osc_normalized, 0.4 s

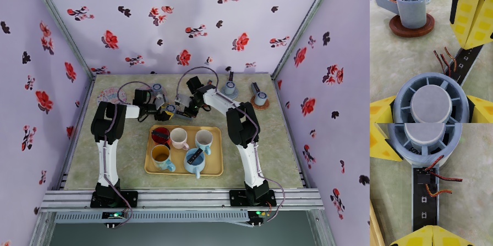R 432 -22 55, 16 38 -91, 94 -34 2, 0. L 457 71 45, 23 -88 -41, -96 -26 1, 59. Camera -168 2 960, 51 -1 -86, -1 -100 1

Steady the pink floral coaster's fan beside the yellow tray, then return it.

[0.000, 0.000, -0.034, -0.009, 0.011, -0.007, 1.00, 0.002, 0.001, 0.000, 0.000, 0.000, 0.000, 0.60]
